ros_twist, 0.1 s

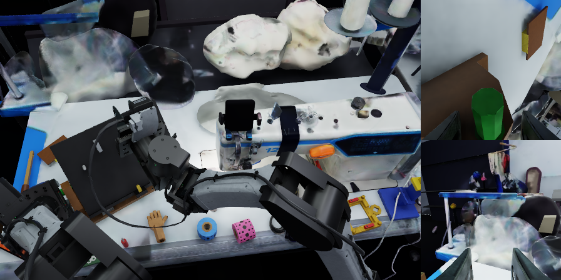R 406 232 259, 89 42 17, 44 -89 -9, 33. L 313 417 87, 72 2 -69, 65 32 69, 47. Camera -95 109 820, 58 -7 -81, -13 -99 0

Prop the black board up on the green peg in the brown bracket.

right_twist: {linear: {x: -0.015, y: -0.013, z: 0.377}, angular: {x: 0.64, y: -0.50, z: 0.04}}
right_gripper: {position: 0.034}
left_twist: {linear: {x: 0.000, y: 0.000, z: 0.000}, angular: {x: 0.00, y: 0.00, z: 0.00}}
left_gripper: {position: 0.047}
